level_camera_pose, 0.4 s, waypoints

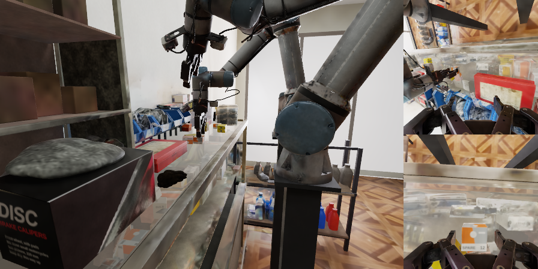R -6 222 1131, 0 100 0, -23 0 -97, 76. L -38 -30 808, -15 79 60, -32 54 -78, 74. Camera 264, 0 19 98, 100 0 0
R499556533500600500477500403076 L491493452485579560468554422074

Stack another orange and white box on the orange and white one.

R499561533500600500477500403036 L491493452485579560468553422073
